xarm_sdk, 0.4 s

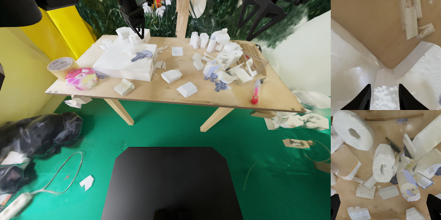R 618 -250 138, 1 11 -99, -99 10 1, 99. L 753 148 75, 11 -16 -98, -82 -57 0, 31. Base. Camera 220 26 277, 50 0 -87, 0 -100 0
right.set_servo_cartesian([618.3, -250.1, 138.2, 179.6, 6.4, -96.0])
right.set_gripper_position(840)
left.set_servo_cartesian([753.3, 147.7, 74.9, -179.9, -11.3, -55.4])
left.set_gripper_position(268)
base.move(0.0, 0.0, 0.0)

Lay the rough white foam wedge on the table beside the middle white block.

right.set_servo_cartesian([618.2, -250.1, 138.2, 179.5, 6.4, -96.0])
left.set_servo_cartesian([752.4, 148.2, 69.6, -180.2, -11.0, -55.3])
left.set_gripper_position(138)
